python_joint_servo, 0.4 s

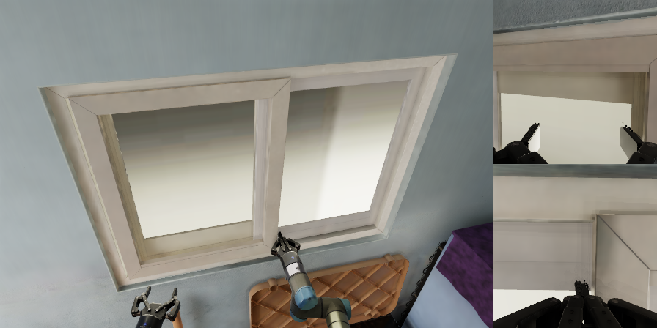R joints 72 -78 94 -196 -73 1, 752 -343 700, 100 -1 0, 1 100 0, 0. L joints 52 -101 108 -187 -74 1, 576 142 758, 94 -35 0, 35 94 0, 87. Camera -128 26 1750, 79 -20 -58, -24 -97 0
right.servo_j([1.252, -1.356, 1.633, -3.425, -1.272, 0.016])
right.gripper.move(0.000)
left.servo_j([0.915, -1.760, 1.884, -3.269, -1.285, 0.010])
left.gripper.move(0.087)

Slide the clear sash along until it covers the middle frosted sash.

right.servo_j([1.183, -1.457, 1.747, -3.444, -1.196, 0.018])
right.gripper.move(0.040)
left.gripper.move(0.088)
